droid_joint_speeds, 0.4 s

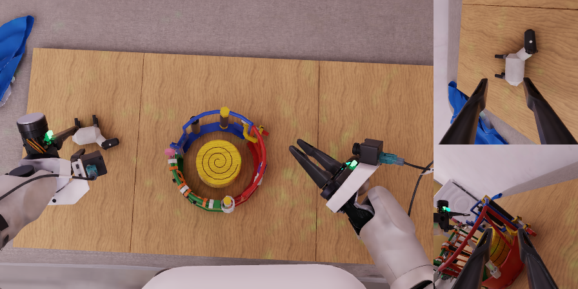R joints -17 -31 36 20 73 34 -2, 303 -111 112, 71 71 -3, 48 -51 -72, 26. L joints -78 58 -122 14 -34 -1 -3, 321 244 91, 56 -30 -77, -83 -16 -54, 37. Camera 141 26 1058, 18 0 -98, -3 -100 0

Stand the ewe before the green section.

[0.00, 0.00, 0.00, 0.00, 0.00, 0.00, 0.00, 0.39, 0.10, -0.08, 0.00, 0.18, 0.01, 0.03, -0.13, 0.12]
